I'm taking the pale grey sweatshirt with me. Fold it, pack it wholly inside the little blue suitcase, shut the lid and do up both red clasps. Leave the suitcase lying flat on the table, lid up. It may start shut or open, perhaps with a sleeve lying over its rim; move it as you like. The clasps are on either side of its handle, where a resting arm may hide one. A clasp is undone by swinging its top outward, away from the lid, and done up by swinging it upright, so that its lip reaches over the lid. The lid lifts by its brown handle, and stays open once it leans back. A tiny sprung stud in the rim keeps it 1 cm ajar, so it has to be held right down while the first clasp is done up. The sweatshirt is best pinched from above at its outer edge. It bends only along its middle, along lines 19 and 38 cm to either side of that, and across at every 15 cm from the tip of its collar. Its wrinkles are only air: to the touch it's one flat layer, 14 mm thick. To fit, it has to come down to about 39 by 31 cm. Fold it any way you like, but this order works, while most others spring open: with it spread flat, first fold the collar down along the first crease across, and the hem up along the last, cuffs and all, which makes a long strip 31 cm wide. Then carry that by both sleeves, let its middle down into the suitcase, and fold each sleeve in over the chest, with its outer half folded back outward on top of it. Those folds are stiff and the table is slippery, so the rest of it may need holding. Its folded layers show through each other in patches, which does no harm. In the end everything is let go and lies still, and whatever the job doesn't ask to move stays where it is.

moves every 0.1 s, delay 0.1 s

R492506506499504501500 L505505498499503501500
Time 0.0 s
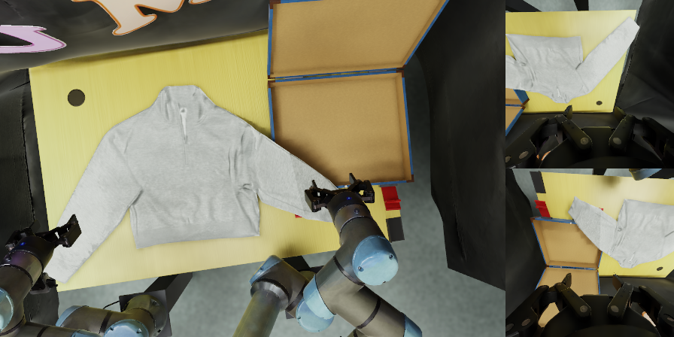C588 R544742254493587548401501485088 L376746230495589546401500488088

R483511512498507502500 L511511496498507502500
R464525527496515504500 L523524491496515503500
R451534536494521505500 L530532488495520504500
R441541543493525506494 L536537485494524505494
R441540542493525505494 L536537485494524505494
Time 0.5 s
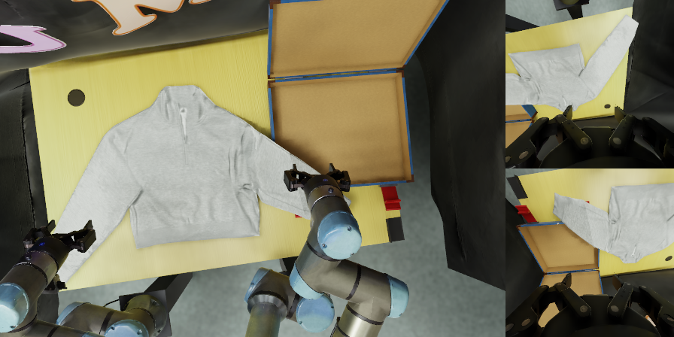C588 R528753265499590543401495509087 L386756226500591542401495511088

R442539543493525505492 L537537485494525505491
R441539543493526505500 L536537485493524505500
R442539543494526506495 L536537485494524506495
R441539542494525506500 L536537485494524506500
R442539542494525506495 L536538485494524505495
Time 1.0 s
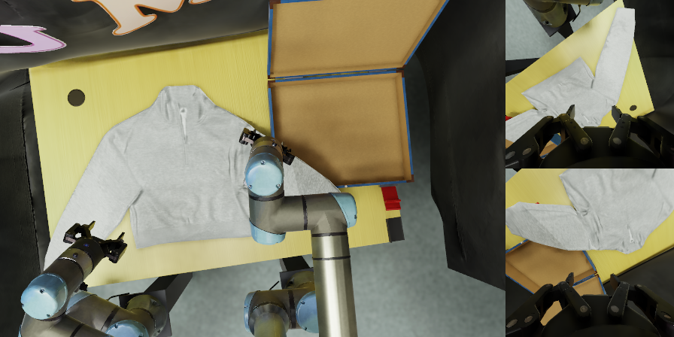C588 R501771285506594532413489548077 L403773219506595531413490548077

R441540543493525505500 L536537485493524505500
R441541543493526505495 L536538485493524505495
R439541544493526505500 L537538485494525506500
R439541543493526506495 L537539485494525505495
R440540543493525506500 L537538485494525505500
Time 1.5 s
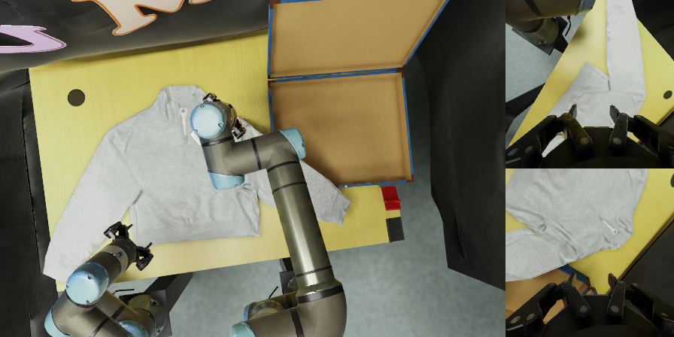C588 R474789305508598519440490580071 L419790212508598519438490578071

R441540542493525506495 L536538485493524505495
R441541542493525505500 L536537485493524506500
R441541542493525505495 L535537485493524506495
R441541542493525506500 L536537485494524505500
R445544539494525506495 L533541486494524505495
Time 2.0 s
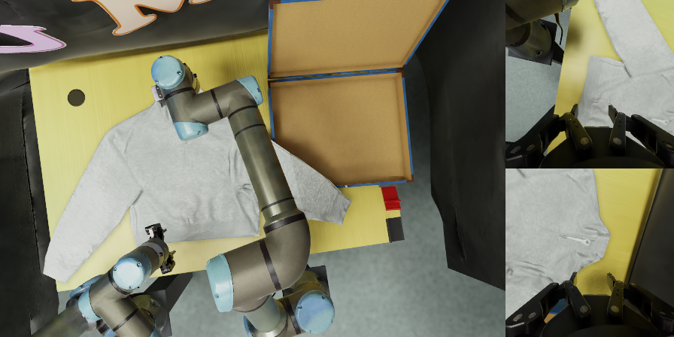C588 R447806324504600506476495597064 L435807205504600506472495596064

R449548535493525506500 L530545487494524505500
R466552523496516503500 L520550492496516504500
R478552515498507501500 L512551495498507502500
R492543504 L504541498
R496532502 L501530499
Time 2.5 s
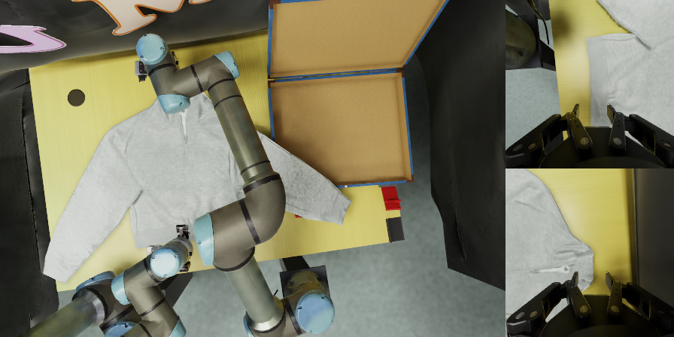C588 R433828334500600500498500600061 L444828202500600500493500600061

R500514500 L500514499
R500508500 L500506499
hold
hold
hold
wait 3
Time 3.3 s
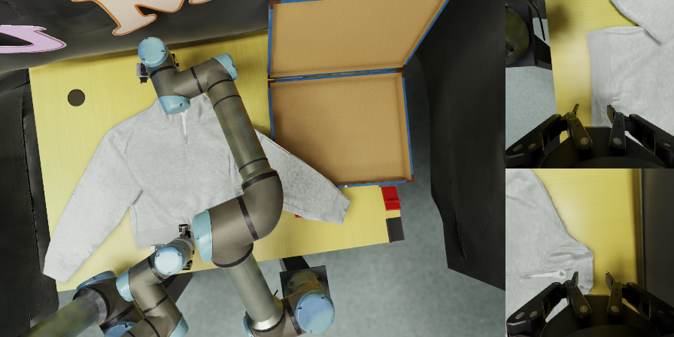C588 R433832334500600500498500600061 L444832201500600500493500600061

hold
R500506500 L500506501
R500512500 L500513501
R500522500 L499523501
R500527500 L498528500
R500524500 L498524500
R500518500 L498518500
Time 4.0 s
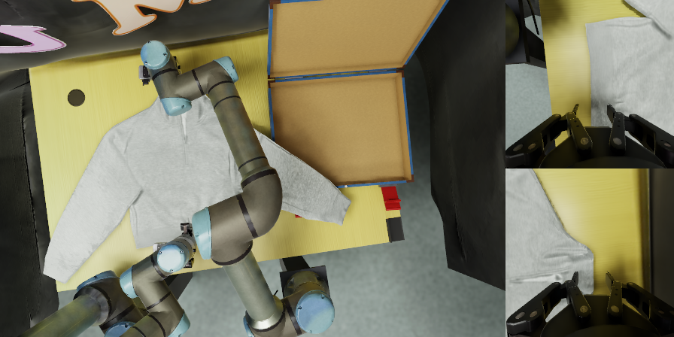C588 R432840335500600500498500600061 L444840202500600500494500600061

R500510500 L499509500
R500506500 L499507500
R500502500500500500460 L499503500500500500460
R500501500500500500460 L499502500500500500460
R500501500500500500460 L498501499500500500460
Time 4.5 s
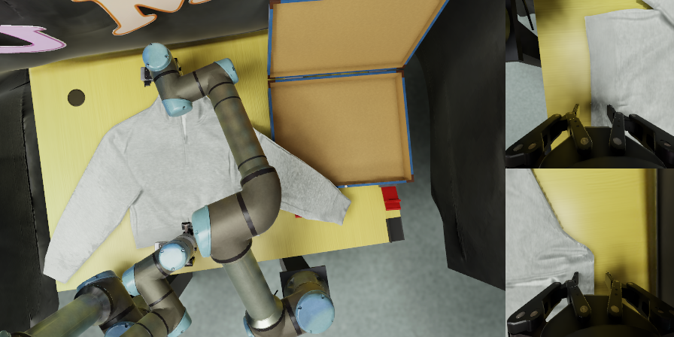C588 R432843335500600500498500600045 L444843202500600500494500600045

R500501499500500500460 L498501499500500500460
R500501499500500500471 L498501499500500500471
R500501499500500500481 L499500500500500500479
R500501498499500500491 L499499501500500500490
R500500498499500500491 L499499501500500500490
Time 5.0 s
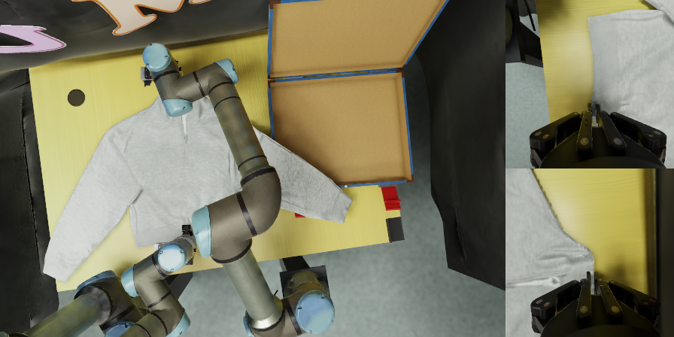C588 R432843335500600501498499600009 L444842201501600500494500600010

R500500498499500500491 L499500502501500500490
R500501498 L501498501
hold
hold
R500501498
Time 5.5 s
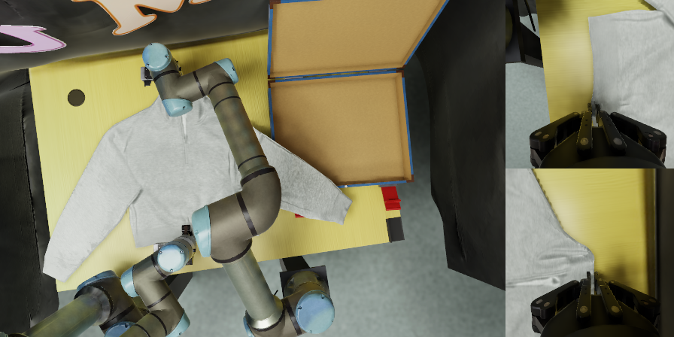C588 R432843335500600500498500600009 L444842201501600500493500600010

R500501498
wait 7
R500493498503500501491 L500499501
R500486497506500502491 L500499500
R501468495514501503491 L496498501
R501454494519501504491 L491498502500502500490
R503455498519505504491 L475499507500506501490
R504464503515508503491 L463500511500509501490
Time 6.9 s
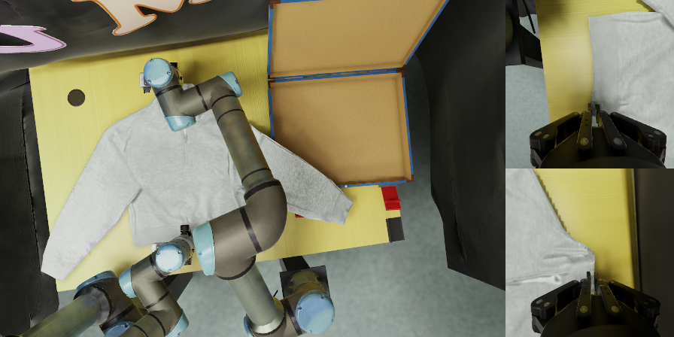C588 R433832334497598518500482598009 L442842201501600500495500600010

R504479509508511502491 L454500516500510500491
R503486510505510501491 L453500517500511500491
R502493513502511500491 L452500518500511500491
R503498514501511500491 L452500519500511500491
R503499514500511500491 L452500521500511500491
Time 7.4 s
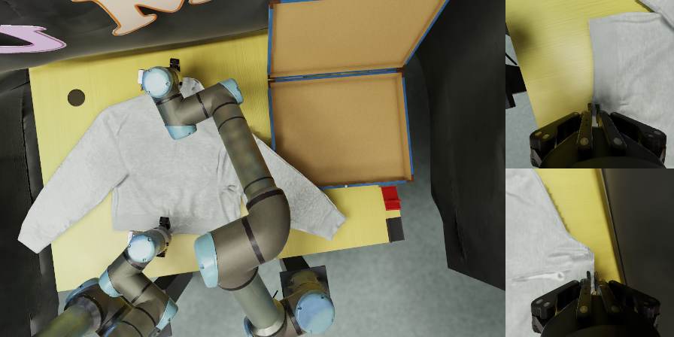C588 R435824338499596529516471594009 L422842208500600500511500599009

R503500513500511500491 L453500521500511500491
R503499512500511500491 L454500521500511500491
R502500511500511500491 L454500522500511500491
R502499510500511500491 L455500523500511500491
R502500509500511500491 L455500524500511500491
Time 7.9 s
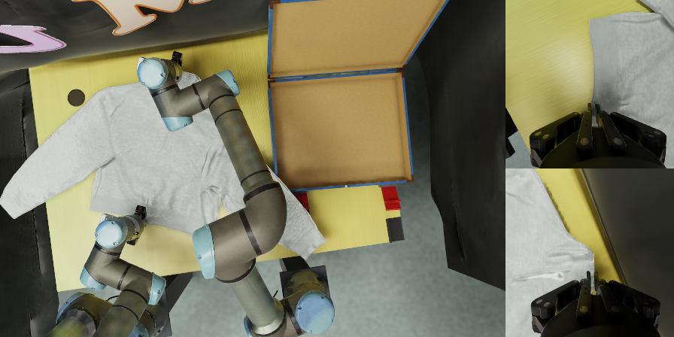C588 R436824344504596529533471590009 L398842219500600500530500595009

R501499507500510500491 L459500522500510500491
R501500506500509500491 L463500520500509500491
R501499504500506500491 L475500514500506500491
R500500503500504500491 L483500510500504500491
L493500505
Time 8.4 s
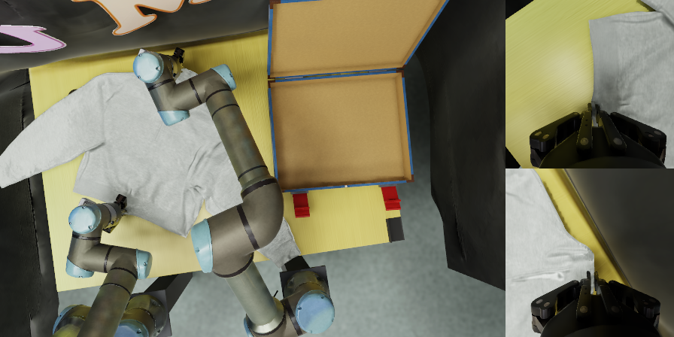C588 R436824346508596528544471585009 L384842227500600500541500591009

L497500502
hold
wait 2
R500499499 L500494501500500499491
R500500499500500501491 L500487501500500498491
L501473506499499496491
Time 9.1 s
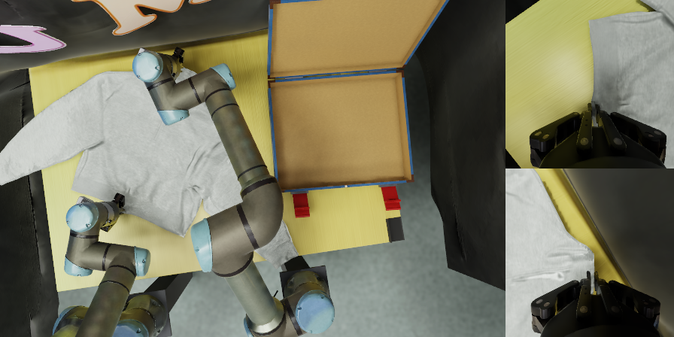C588 R436825346508596528545472585009 L383840227501600500542500591009

R500499499501500502491 L502464510499498495491
R502494492500501503491 L505458517499497495491
R504490484498501503491 L506460519499496495491
R507484472496502503491 L507467519498497495491
R508482466495502503491 L506474517498497495491
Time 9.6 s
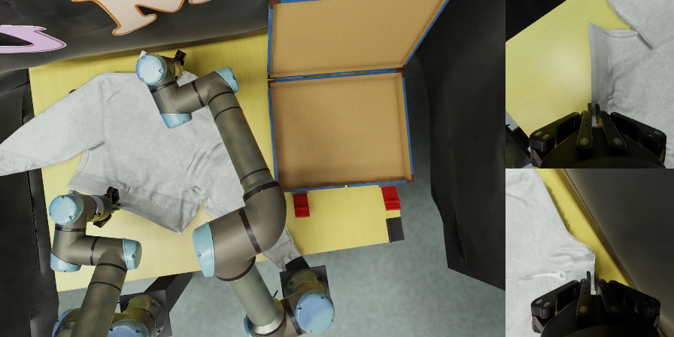C588 R437822341505596526546475585009 L385823234509600497538499593009

R508481461494502503491 L507483514498498496491
R506481462494501503491 L507488513498498497491
R504482459493499503491 L507494512498499497491
R502482458492498504491 L507495512497499497491
R500483457489496504491 L507499511496500498491
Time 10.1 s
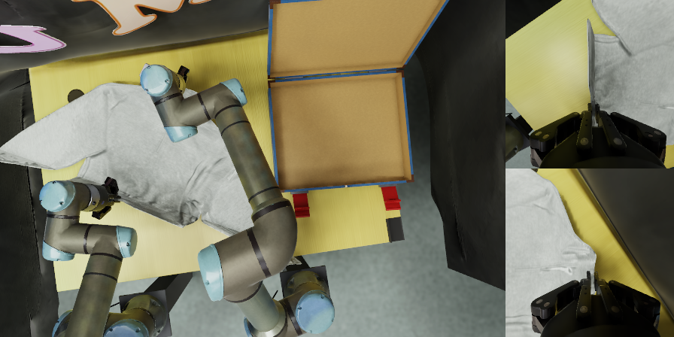C588 R439813323500599516548486587009 L389818239514599494536500593009

R499484458488496505491 L507500509494500500491
R496487457486494506491 L507503508493501501491
R495489457486493507491 L507503508493501501491
R492492456486491507491 L507505508494501501491
R492494455486491508491 L507506509494501501491
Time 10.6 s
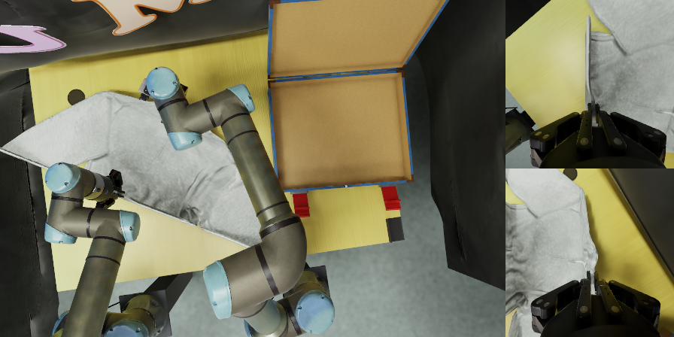C588 R437808304490599495539509592009 L392819243513598485537510592009

R490499456485491509491 L507508510493501501491
R489501457485491509491 L507509511492501500491
R487507462491492507491 L509516516490500501491
R487511465497493505491 L511523522487499502491
R490510477501496503491 L510528522487499503491
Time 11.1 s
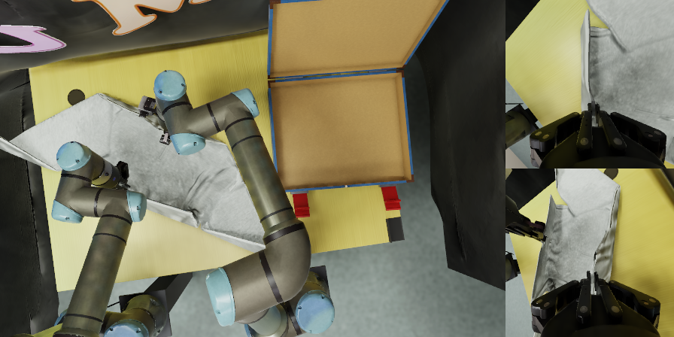C588 R432809285481595476525528593009 L395824249511595471537523590009

R495505487501498502491 L508529518487499502491
R499501496 L505521511491500501491
R499501498 L504516507493500501490
L502508502497500500514
L501506501499500500514
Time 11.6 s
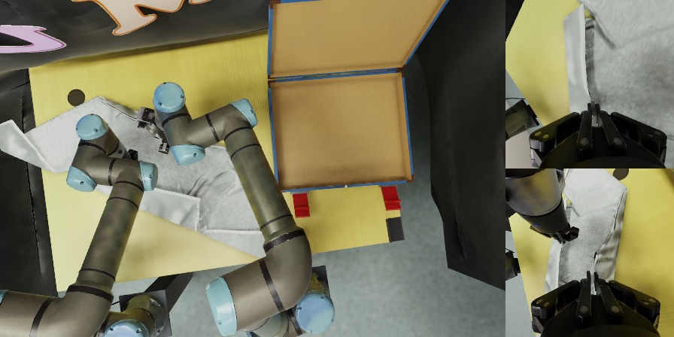C588 R431811282480595476523528593009 L397833254509590458535536586010

L501503500500500500514
L500503500500500500507
L491496500503502499500
L482489501507504498500
R499503496503500500491 L465478505515507496500
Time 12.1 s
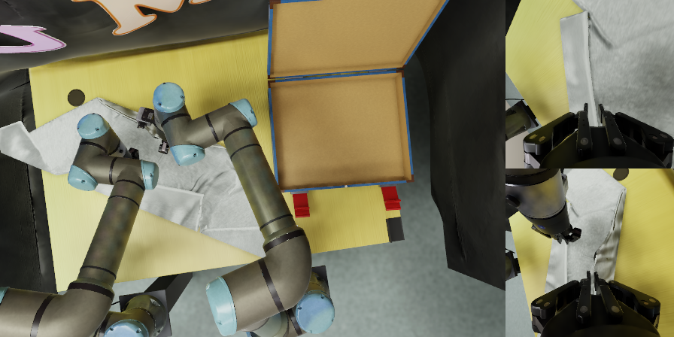C588 R430810282480595477523528593009 L395833255510592461538533587024

R497505492506500500491 L456471510520510494500
R494511482512501499491 L451474523518499498507
R492514477516501499491 L453480535513486504507
R490519473520502498491 L456490550508473508515
R490521475522503497491 L457494556508472508509
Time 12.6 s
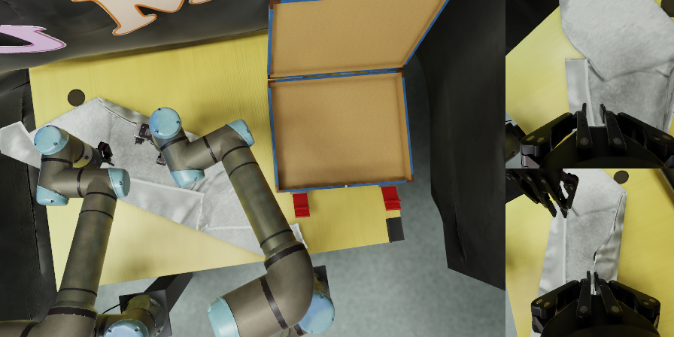C588 R427815275480598495524509597009 L375823266510598485530511595032

R491525477520503495491 L459497560507471508517
R492527478518503494491 L458497560508472508509
R494527483513502495492 L460501560506472508515
R495527485511501495491 L461505560506473507506
R498520491506500497491 L466513560503477504506
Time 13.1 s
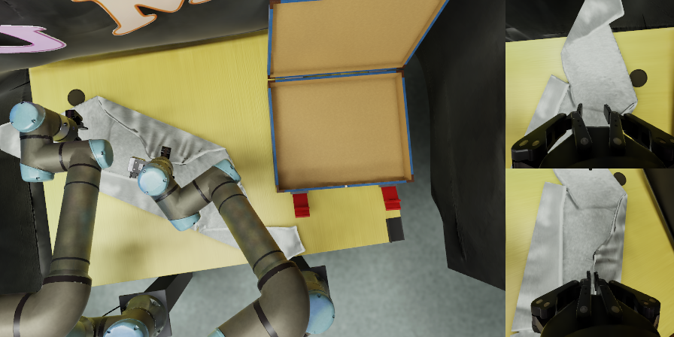C588 R423826267488597522527481595009 L358822294501600498485502599054

R499514493504500497491 L468519560502480501500
R500507497 L473521554500484500500
R500505498 L476521547500485500500
R501502499 L484515533499490500500
R501502500 L488511523500493500500
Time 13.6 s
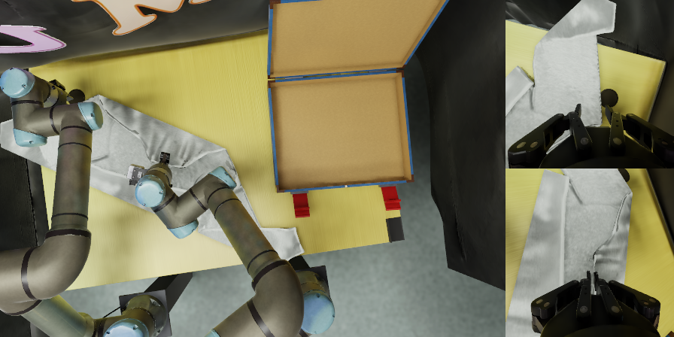C588 R423830265490596526526477594009 L346830317500600500460500592054

R501502500 L495505510500497500500
L497503504
hold
hold
hold
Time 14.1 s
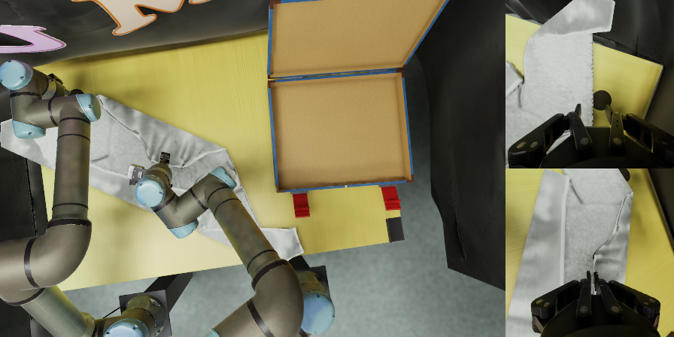C588 R423830265490596526526477594009 L345831320500600500458500591054

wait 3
R500501500500500500516
R500501500500500500516
R500502500500500500516
R499501500500500500506
R507496496498504501500
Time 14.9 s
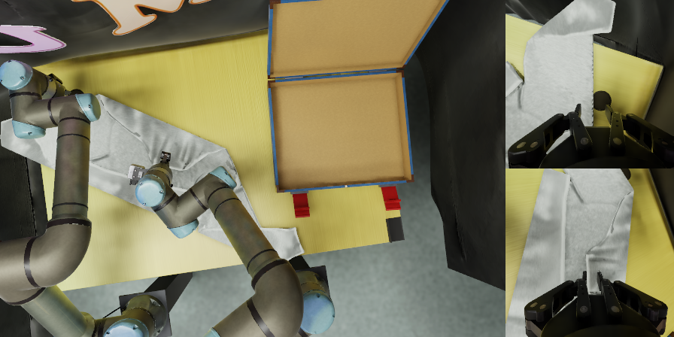C588 R423831265490596526526478594025 L345831320500600500458500591054

R515491492495507502500
R536483481490514503500
R549479474488519503500
R561483467489525502509
R562489467492526500509
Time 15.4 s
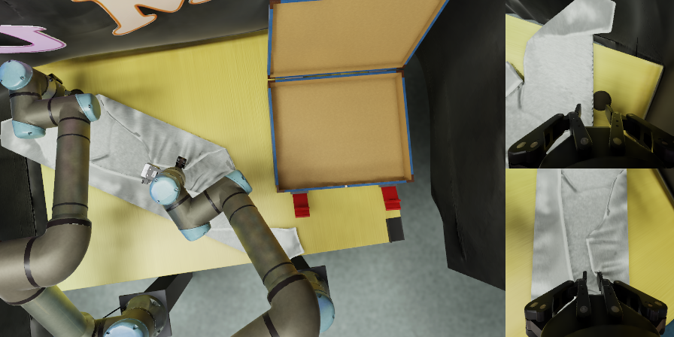C588 R437826257491598515544490589025 L345831320500600500458500591054

R564495466494527499516
R564496466494527499507
R565498465494527499513
R565498465494527499507
R564501467494527499513
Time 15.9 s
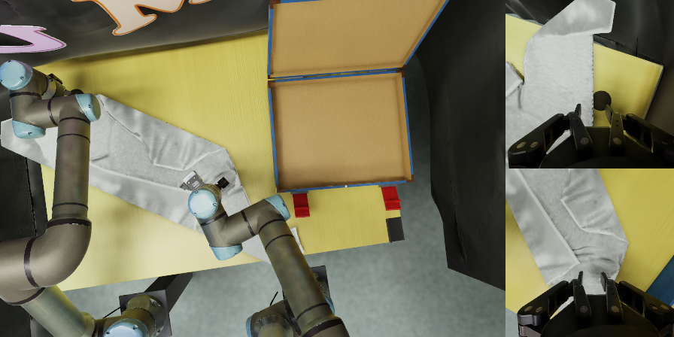C588 R469824240498600505580498560046 L345831320500600500458500591054

R563505468494527499508
R556513472496517499507
R548518476498508499500
R532517485
R520512492
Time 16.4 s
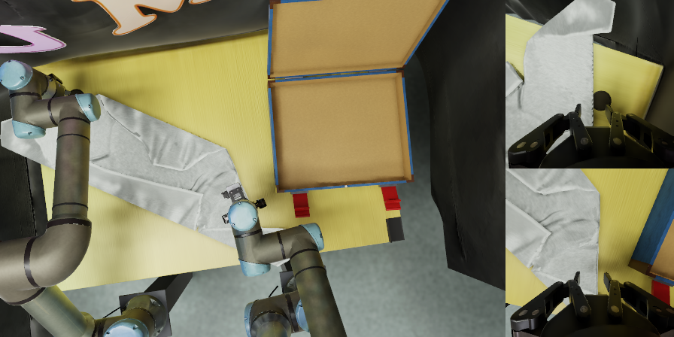C588 R493830228500600499592500539054 L345831320500600500458500591054

R508504498
R503501499
hold
hold
hold
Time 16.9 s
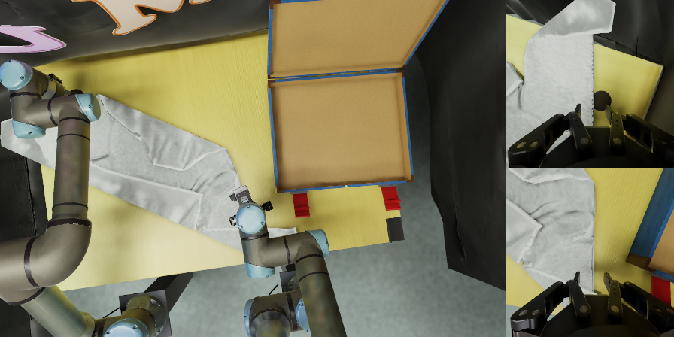C588 R495832227500600499592500539054 L345831320500600500458500591054

R500506502 L499508501
R500514503 L498515502
R500523503 L498524502
R500527502 L499528500
R500523501 L500524499
R500517500 L500518499
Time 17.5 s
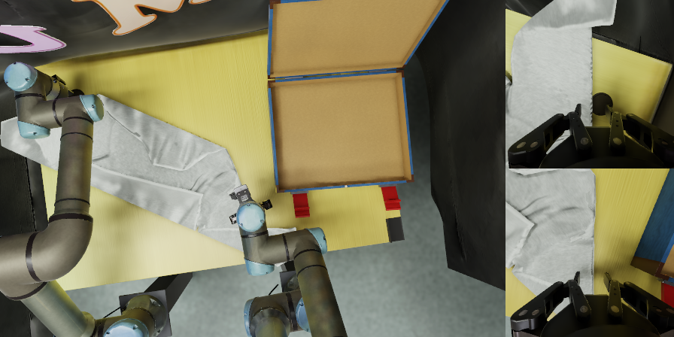C588 R494840228500600500592500539054 L344840321500600501457499591054

R500509500 L500510499
R500505500 L500507499
R500502501500499500460 L500503499499500500460
R500501500500499500460 L500502499499500500460
R500500500500499500460 L500501499499500500460
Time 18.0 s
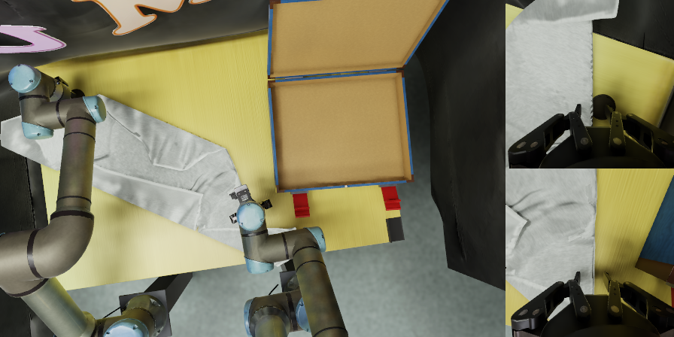C588 R494843228500600500592500540045 L344843320500600500457500591046

R501500500500500500463 L500500499500500500462
R500499500500500500478 L501498497500500500478
R500499501501500500488 L501499498500500500486
R499498499500500500491 L501498497500500500491
R500499501500500500491 L501499499500500500491
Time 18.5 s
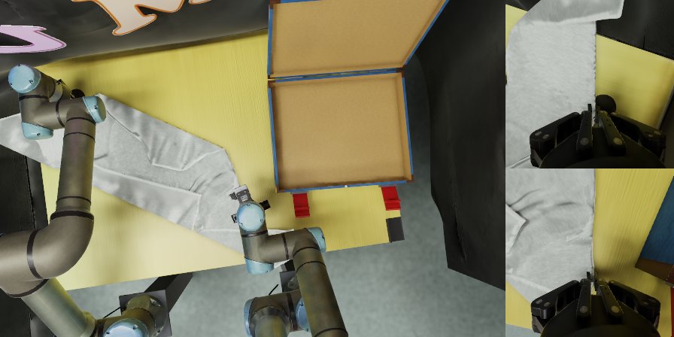C588 R494842227500600500592500540009 L344842320500600500457500590009

R500499501500500500491 L501499499500500500491
hold
hold
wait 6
R499491501497500496491 L502491500499500502491
R498482501493501492491 L503482499499499505491
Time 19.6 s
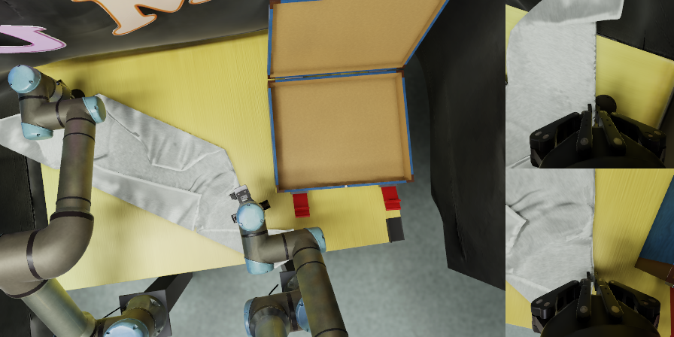C588 R494842228501600499592500540009 L344842320499600500457500590009

R494465502486502485491 L506464498499499510491
R491456503482502480491 L510454496499498513491
R486449504481502478491 L514448492498498514491
R485451502483503480491 L517450490498497513491
R483452501485504483491 L520451487499497511491
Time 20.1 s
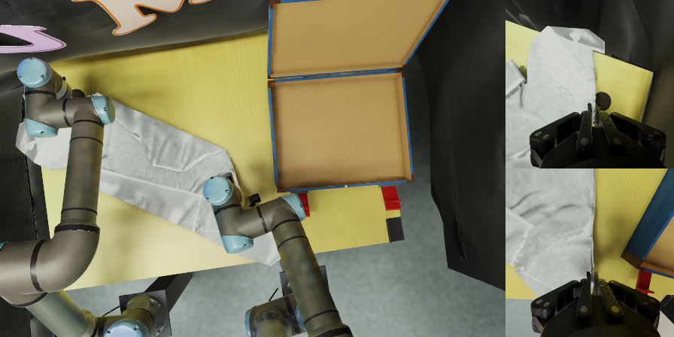C588 R490822229528593474591483539009 L348823317481598497455494589009

R483452500487504485491 L520451486500496510491
R486450498491503489491 L517448486500497507491
R490447496494502492491 L513446488500498505491
R494446495496501495491 L508444491501499503491
R495446495496501495491 L507444492501499503491
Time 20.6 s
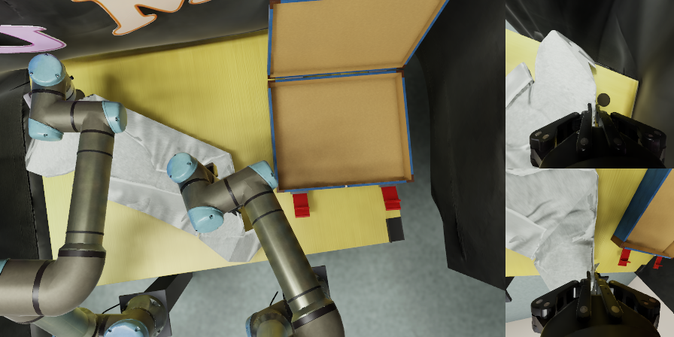C588 R484799229541582461589474538009 L355800311471595495452490587009

R498445494498501497491 L504443494
R500444494 L503442495
R501449494 L501447496
R501456495 L501454497
R501469496 L500468498
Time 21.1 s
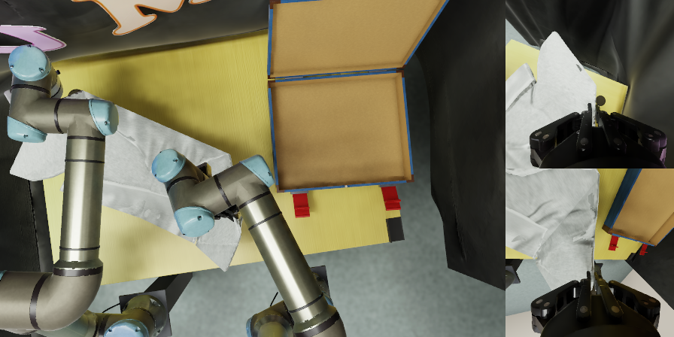C588 R484776226543580459588472538009 L357776308469595495452489587009

R501478497 L500476499
R500490498 L500489500
R500496498 L500494501
hold
hold
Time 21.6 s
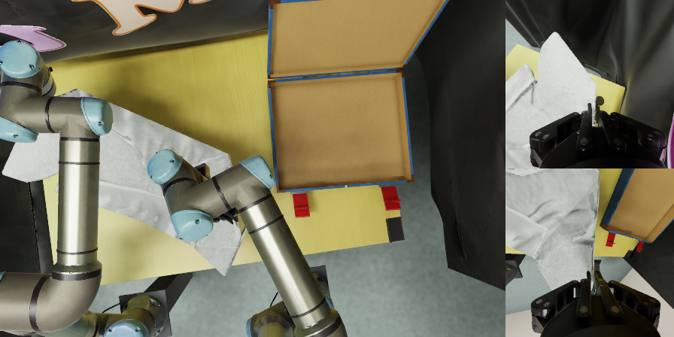C588 R484770226543581459588472537009 L357771307469595495452489587009

hold
hold
hold
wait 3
R506500503500499500491 L504500499
R512500506500498500491 L508500499500498500491
